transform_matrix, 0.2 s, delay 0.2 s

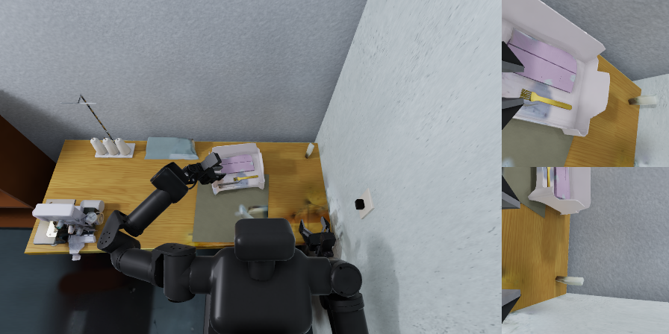R 258 -220 177, 96 16 -24, 16 -99 -2, 78. L 469 159 181, 43 -57 -70, -87 -46 -16, 27. Camera -131 35 1338, 48 0 -88, 1 -100 1
right matrix: 0.240 0.156 0.958 0.258 0.022 -0.988 0.155 -0.220 0.971 -0.017 -0.240 0.177; gripper: 0.078
left matrix: 0.231 -0.872 0.431 0.469 -0.684 -0.461 -0.566 0.159 0.692 -0.164 -0.703 0.181; gripper: 0.027

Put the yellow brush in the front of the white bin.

right matrix: 0.241 0.155 0.958 0.258 0.021 -0.988 0.154 -0.220 0.970 -0.017 -0.241 0.177
left matrix: 0.259 -0.810 0.526 0.442 -0.685 -0.538 -0.491 0.220 0.681 -0.233 -0.694 0.198; gripper: 0.028
